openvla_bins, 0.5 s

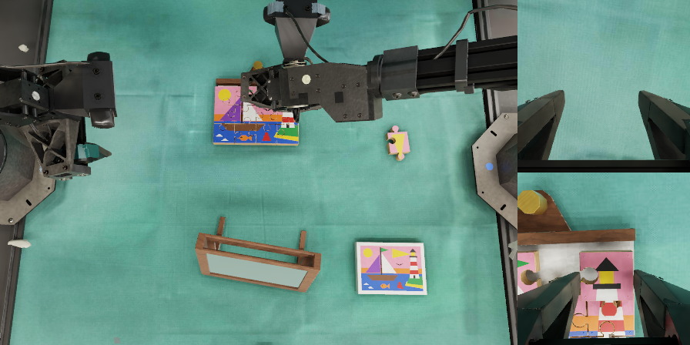R 51 -143 660, 1 -20 98, 100 4 0, 37. L -235 -57 574, 29 15 95, 15 97 -20, 51. Camera 664, 0 -19 -98

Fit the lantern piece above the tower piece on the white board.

128 129 129 128 128 128 102 128 128 128 128 128 128 202
